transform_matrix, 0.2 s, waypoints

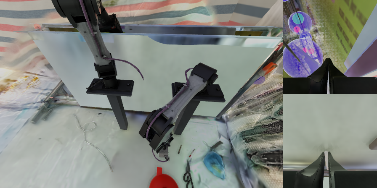R -54 -86 15, 24 2 -97, -8 100 0, 5. L 248 192 628, 36 -26 -90, 93 1 37, 0. Camera -399 -2 892, 64 10 -76, 11 -99 -4
right matrix: -0.968 -0.083 0.238 -0.054 -0.080 0.997 0.022 -0.086 -0.239 0.002 -0.971 0.015; gripper: 0.005
left matrix: 0.083 0.928 0.364 0.248 0.967 0.014 -0.256 0.192 -0.242 0.373 -0.895 0.628; gripper: 0.000

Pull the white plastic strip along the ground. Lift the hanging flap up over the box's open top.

right matrix: -0.970 -0.091 0.226 -0.051 -0.089 0.996 0.017 -0.089 -0.227 -0.004 -0.974 0.014; gripper: 0.020
left matrix: 0.084 0.928 0.363 0.247 0.967 0.012 -0.255 0.192 -0.241 0.373 -0.896 0.628
